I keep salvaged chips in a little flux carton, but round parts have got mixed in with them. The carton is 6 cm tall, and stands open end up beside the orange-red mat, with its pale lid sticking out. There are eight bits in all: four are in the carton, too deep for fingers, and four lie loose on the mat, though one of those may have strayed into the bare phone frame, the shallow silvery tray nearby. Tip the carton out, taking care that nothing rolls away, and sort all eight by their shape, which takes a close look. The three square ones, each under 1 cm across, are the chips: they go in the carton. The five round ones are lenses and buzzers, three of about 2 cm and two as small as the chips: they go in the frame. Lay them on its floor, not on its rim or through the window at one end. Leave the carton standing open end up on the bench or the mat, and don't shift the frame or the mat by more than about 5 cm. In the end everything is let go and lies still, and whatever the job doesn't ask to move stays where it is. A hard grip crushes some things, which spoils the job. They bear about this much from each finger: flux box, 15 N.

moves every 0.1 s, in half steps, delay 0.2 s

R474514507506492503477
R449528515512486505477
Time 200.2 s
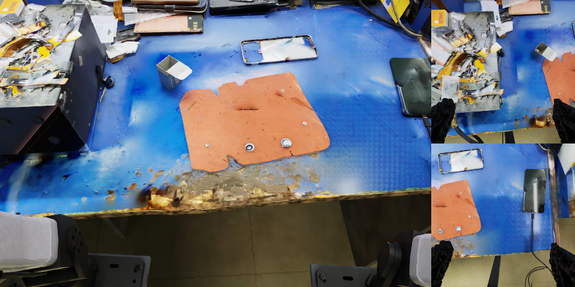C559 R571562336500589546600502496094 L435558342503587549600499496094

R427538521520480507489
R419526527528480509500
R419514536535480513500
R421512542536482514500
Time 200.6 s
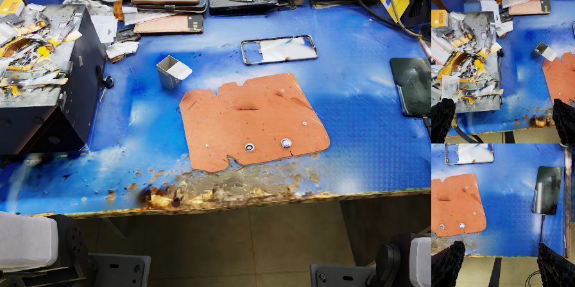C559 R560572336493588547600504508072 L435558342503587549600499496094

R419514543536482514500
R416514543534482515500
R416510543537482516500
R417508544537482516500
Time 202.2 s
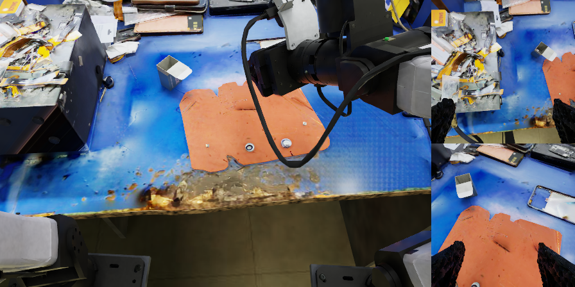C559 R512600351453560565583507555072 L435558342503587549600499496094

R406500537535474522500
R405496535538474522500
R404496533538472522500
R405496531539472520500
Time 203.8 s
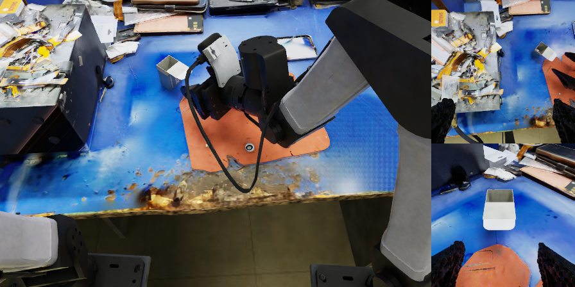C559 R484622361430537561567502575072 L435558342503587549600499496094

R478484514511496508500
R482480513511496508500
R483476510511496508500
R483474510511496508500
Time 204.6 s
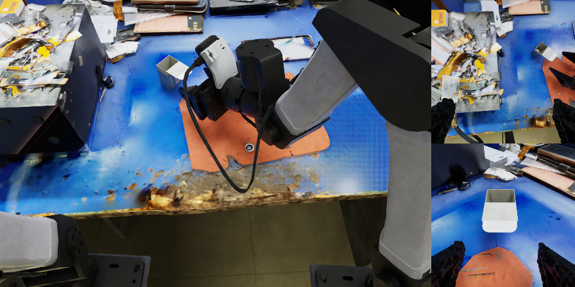C559 R483623362430536561566501575072 L435558342503587549600499496094

R484478509510496506500
R484478509510496506500
R484478509510496506500
R485482506507498505500
R489488501506498503500
R494494501
hold
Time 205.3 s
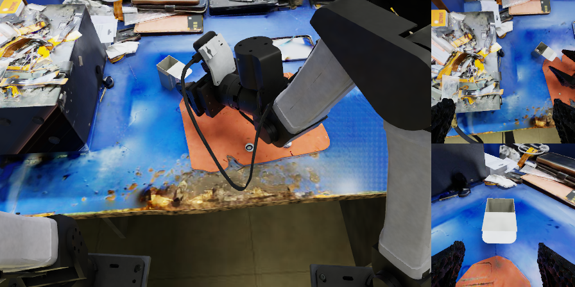C559 R481620363428532562565500576072 L435558342503587549600499496094

hold
hold
R483514514
R469526527
R467530528
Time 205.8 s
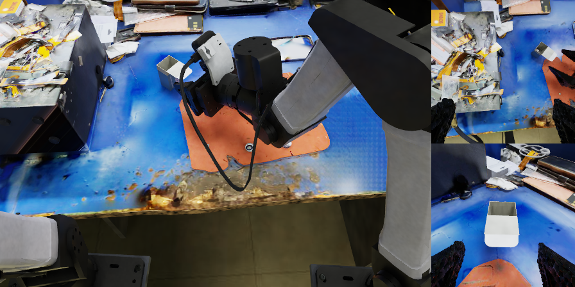C559 R480620364428532562565500576072 L435558342503587549600499496094

R471524526
R477512524
R480506525
R486508519
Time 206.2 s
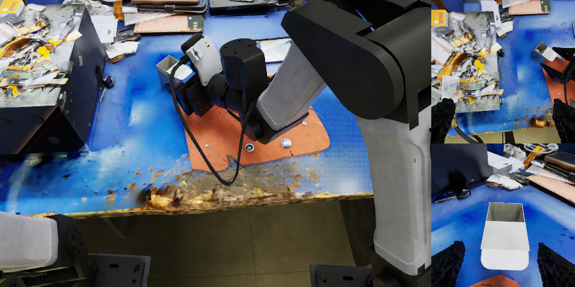C559 R474624368427531560564500577072 L435558342503587549600499496094

R491514517496506497500
R493516513495506498500
R494518515494506497500
R496522514494506497500
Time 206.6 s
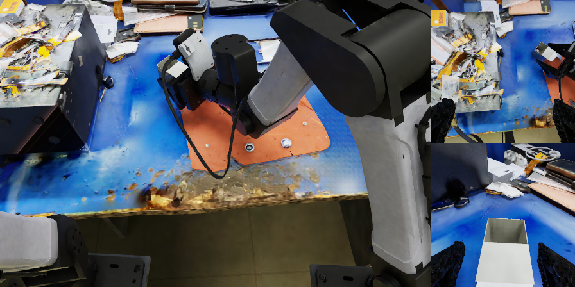C559 R470624371426529561563499578072 L435558342503587549600499496094

R496524514493506495500
R499526507493506495500
R504524503490506494500
R507524501490506494500
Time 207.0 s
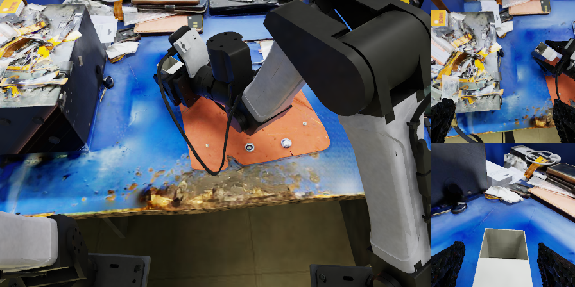C559 R468624373426528561563498578072 L435558342503587549600499496094

R508524502490506494500
R508524502490506494500
R510524501490506494500
R509526500490506494500
R509526500490506494500
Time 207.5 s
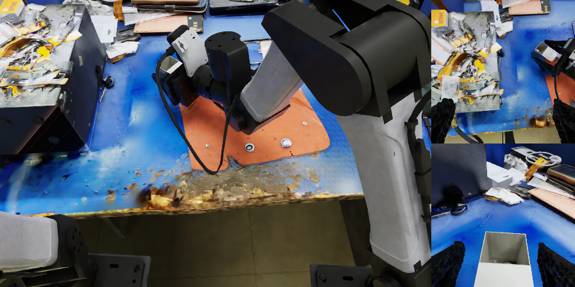C559 R468623373426527561563498578072 L435558342503587549600499496094

R509526500490506494500
R509526500490506494500
R509526500490506494500
R509524500490506494500
R506520499491504496500
R504512500495502498500
R502508499
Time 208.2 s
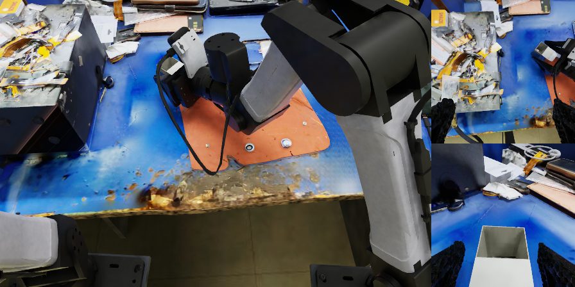C559 R469626373428531562564499576072 L435558342503587549600499496094

R502504499
hold
hold
hold
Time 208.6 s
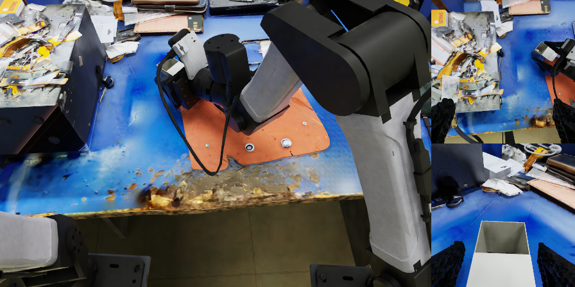C559 R469626373428531561564499576072 L435558342503587549600499496094

R502502499498502501495
R502502499498502501495
R502502499498502501495
R502502499498500501495
R502502499498500501495
R501502497498500501495
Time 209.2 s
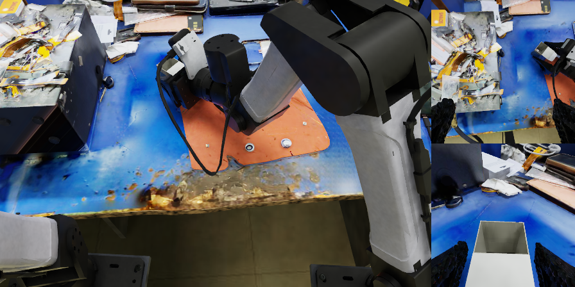C559 R469626373428532562565499576063 L435558342503587549600499496094

R502502499498500501495
R502502499498500501495
R502502499498500501495
R502502499498500501495
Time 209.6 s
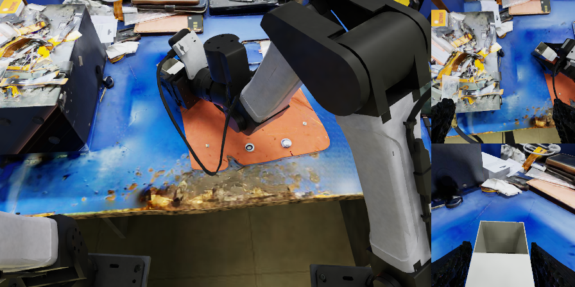C559 R469626373428532562565499576057 L435558342503587549600499496094

R502502499498500501495
R500502500498500501495
R501502497498500501495
R502502499497500499495
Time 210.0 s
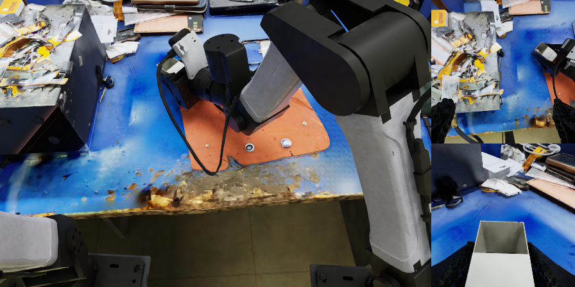C559 R469626373428532562565499576049 L435558342503587549600499496094

R502502499499500498495
R502500499500500500495
R500500500500500500495
R500500500500500500495
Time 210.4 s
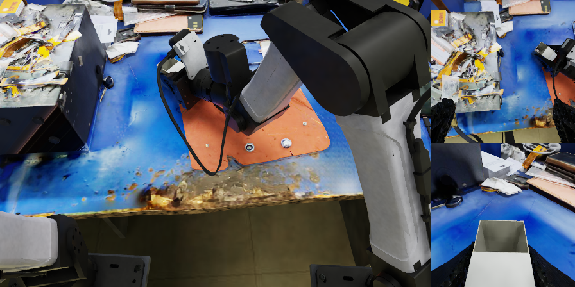C559 R469627373428532562565500576042 L435558342503587549600499496094

R500498500500500500495
hold
hold
hold
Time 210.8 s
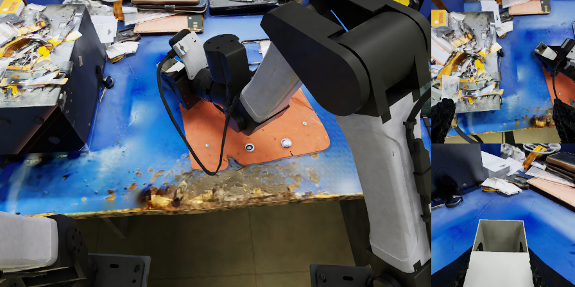C559 R469627373428532562565500576037 L435558342503587549600499496094

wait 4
R500460500
R500420500
R517424497497494486500
R532430496497486474500
R544450496498480464500
R553476493495474455500
